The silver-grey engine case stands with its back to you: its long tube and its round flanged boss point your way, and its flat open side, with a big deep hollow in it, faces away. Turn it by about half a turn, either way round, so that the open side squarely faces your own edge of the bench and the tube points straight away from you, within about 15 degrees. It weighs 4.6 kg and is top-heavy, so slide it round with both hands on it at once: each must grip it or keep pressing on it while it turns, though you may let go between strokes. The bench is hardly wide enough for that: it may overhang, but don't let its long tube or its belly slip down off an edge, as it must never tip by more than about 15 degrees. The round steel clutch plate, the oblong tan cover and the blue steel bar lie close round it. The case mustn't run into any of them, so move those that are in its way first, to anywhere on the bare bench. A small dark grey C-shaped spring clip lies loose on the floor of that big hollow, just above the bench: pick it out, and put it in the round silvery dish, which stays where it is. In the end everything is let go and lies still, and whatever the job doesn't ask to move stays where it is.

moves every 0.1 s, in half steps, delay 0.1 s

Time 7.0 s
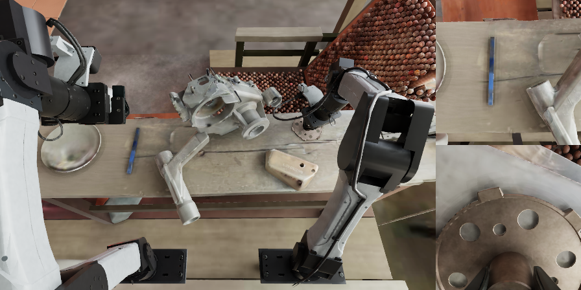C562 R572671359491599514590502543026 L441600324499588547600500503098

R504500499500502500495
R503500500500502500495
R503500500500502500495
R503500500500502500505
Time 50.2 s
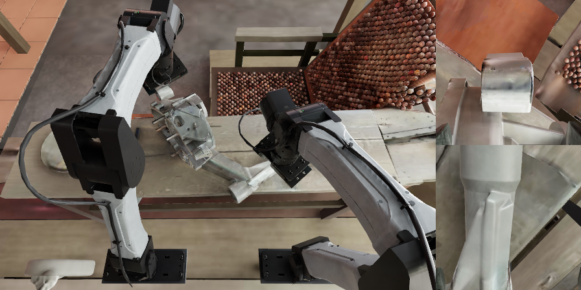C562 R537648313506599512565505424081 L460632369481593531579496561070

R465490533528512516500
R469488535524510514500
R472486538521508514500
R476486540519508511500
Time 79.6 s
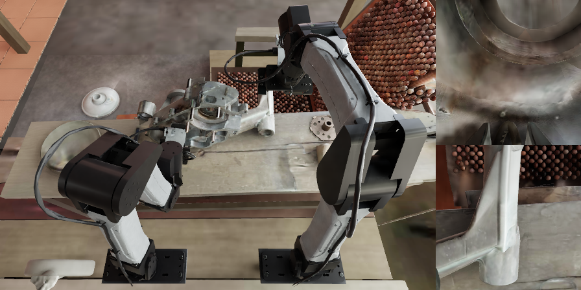C562 R540634364499595533600501501087 L461668348483537591596528506023

L498516494493500503500
L498514491493500503500
L498514491494500502500
L498514491493500501500
L499514493494500502500
L498514494494500502500
L498510494
L498510494
L498510494
L498510494
L498510494
L498510494
L498510494
L498510494
L498510494
L498510494
L499510496496500501495
L499512496496500501495
L498512494496498501494
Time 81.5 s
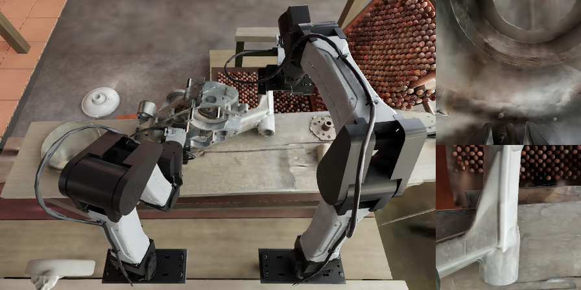C562 R540634364499595533600501501087 L461668348484538591596528505020

L495510494496498501494
L495512494496498501494
L495512494496498501494
L495512494496498501495
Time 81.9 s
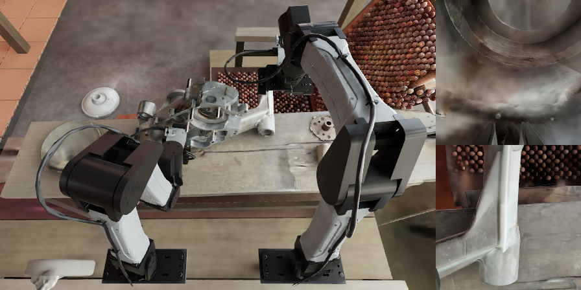C562 R540634364499595533600501501087 L461668348485538591596528505016

L495512494496498501507
L494508492
L494502489
L495490484494498502500
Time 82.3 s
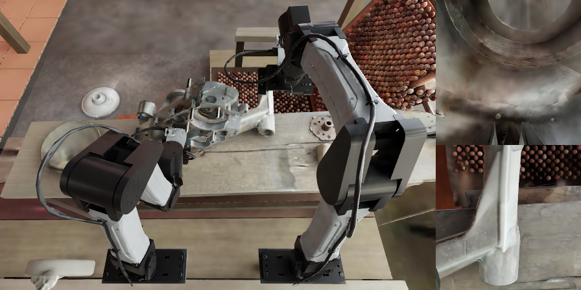C562 R540634364499595533600501501087 L461668348484537591596528505016

L494480479494498502500
L496476480
L499476486
L501476494506496498500
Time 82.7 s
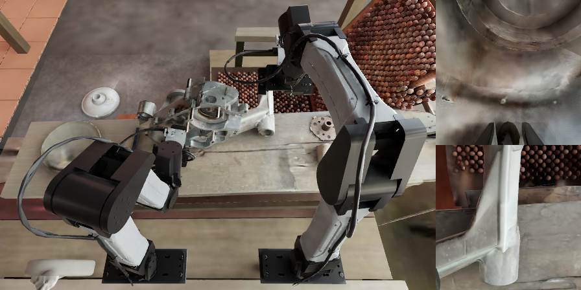C562 R540634364499595533600501501087 L461668346484543589595530503016

L499476498509496498500
L498476501510496497500
L500474503510496497500
L500474503510496497500
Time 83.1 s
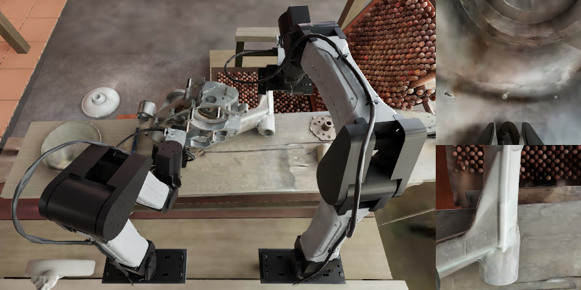C562 R540634364499595533600501501087 L460668345483544588595531503016

L500474503512496496500
L500476503512498496500
L501476507512498496500
L502476509512498496500
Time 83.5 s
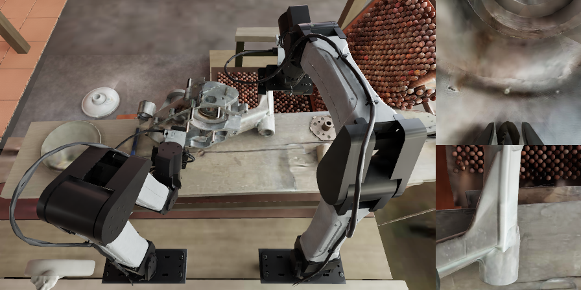C562 R540634364499595533600501501087 L460668344482544588595532503016

L503478510509498495500
L503478510509500495500
L504478512509500495500
L504480512510502497500
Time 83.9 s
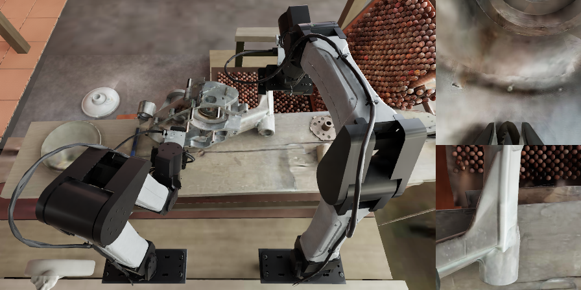C562 R540634364499595533600501501087 L460668343481544588595531505016

L506480513510502497500
L504478505510502497500
L503478497507502497500
L499476480507500497500
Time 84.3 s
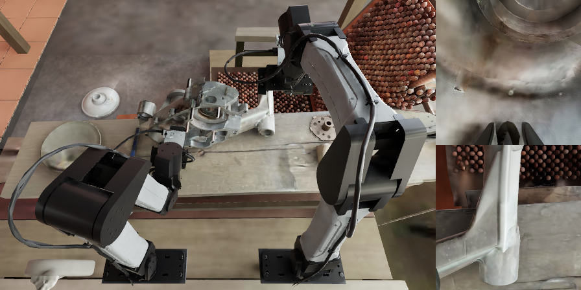C562 R540634364499595533600501501087 L460667344481543589595531505016

L494476467506500495500
L489474458509494485500
L486472454512488477500
L474468465515482470500
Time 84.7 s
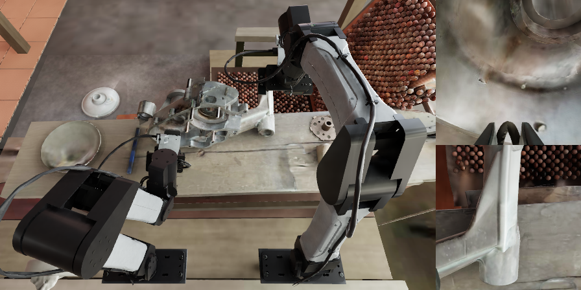C562 R540634364499595533600501501087 L458662338482538591596526508016

L463470471512478470500
L441474484505478475500
L422482493499476480500
L442502495493486488500
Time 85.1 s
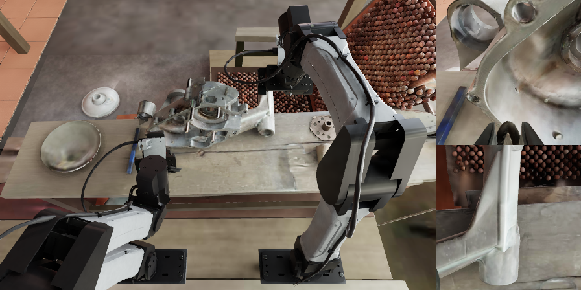C562 R540634364499595533600501501087 L449653334474531591596509525016

L450506499490492490500
L448498506490494490500
L452488511495494491500
L451480516497496490500
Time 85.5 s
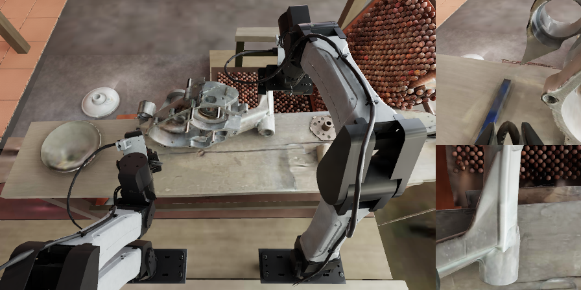C562 R540634364499595533600501501087 L439653333467535588594506533016

L449486516494496489500
L450486515495496491500
L446486516497498493500
L440490515494498492500
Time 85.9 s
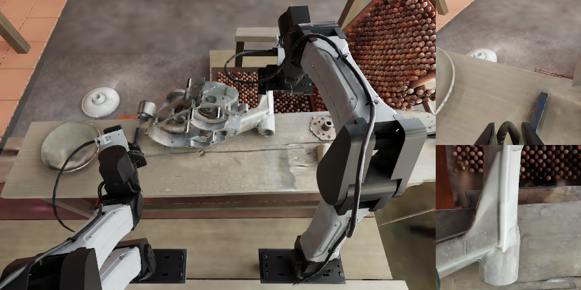C562 R540634364499595533600501501087 L429651333462538584591502540016

L436490516495496494500
L435494519493496495500
L433502518491498495500
L423502516491496495500
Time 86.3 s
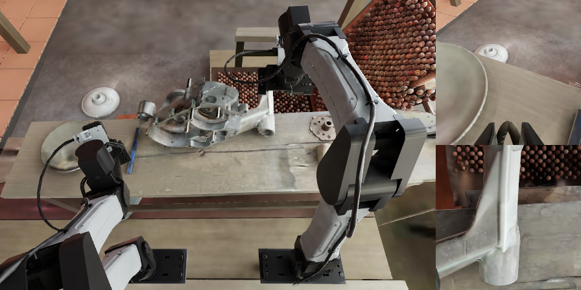C562 R540634364499595533600501501087 L416650334457542580588500548016

L446498516493500498500
L449498516493500498500
L441502517493500498500
L420502516492494496500
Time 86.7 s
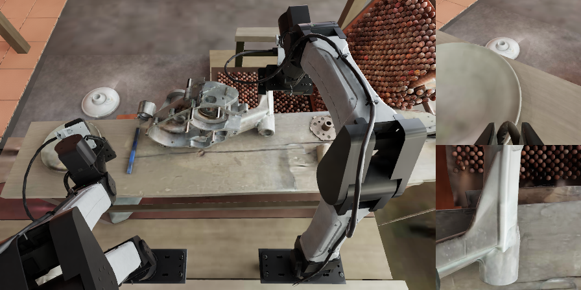C562 R540634364499595533600501501087 L406651334453546575585499553016

L437500515493498498500
L441502517493498498500
L436508516492498496500
L427512515491496495500
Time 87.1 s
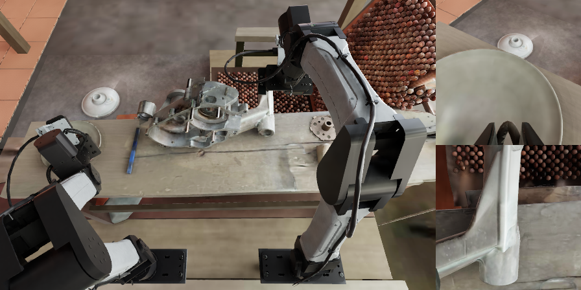C562 R540634364499595533600501501087 L394651335449549571581500558016

L437524518489498493500
L457532520489502493500
L475534520491506495500
L483534517492506493500
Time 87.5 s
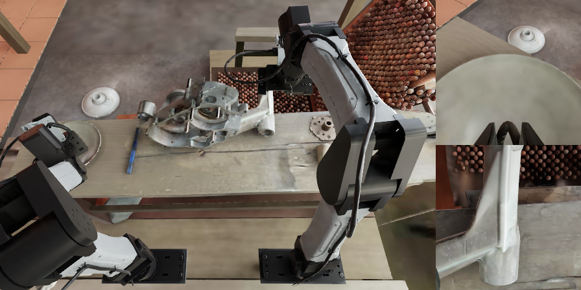C562 R540634364499595533600501501087 L385655337448554566578500562016

L483526517495506497500
L483522517495506497500
L484520515496506498500
L489512514499506498500
